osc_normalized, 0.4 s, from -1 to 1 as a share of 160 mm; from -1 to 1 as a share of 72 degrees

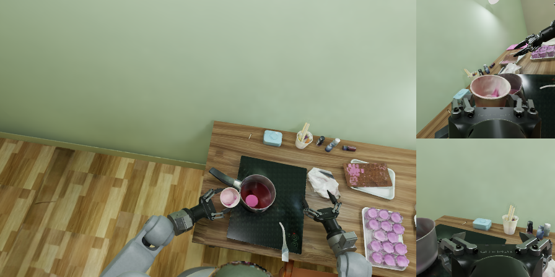R 423 -340 179, 93 26 -25, 27 -96 -1, 102. L 362 -9 216, 56 -78 -29, -82 -46 -34, 66. Camera 33 54 1288, 47 3 -88, 9 -100 1

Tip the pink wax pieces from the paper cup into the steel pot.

[0.000, 0.000, 0.000, 0.000, 0.000, 0.000, -1.00, -0.149, 0.183, -0.199, -0.044, 0.132, 0.007, -0.25]
